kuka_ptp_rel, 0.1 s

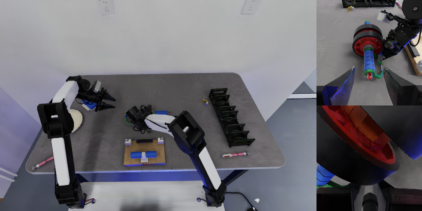R joints 48 127 88 -16 15 83, 405 67 28, 56 22 -80, -50 -68 -54, 8. L joints 5 133 119 -82 60 98, 449 190 155, 1 -87 -49, -100 -1 0, 45. Camera -126 -53 815, 64 -1 -76, -1 -100 0

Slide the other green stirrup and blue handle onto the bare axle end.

R: PTP_REL {A1 -0.02, A2 -0.06, A3 -0.05, A4 0.01, A5 -0.02, A6 -0.03}
R: GRIP(0.0)
L: PTP_REL {A1 0.00, A2 -0.01, A3 0.00, A4 -0.01, A5 -0.12, A6 0.00}
L: GRIP(45.9)
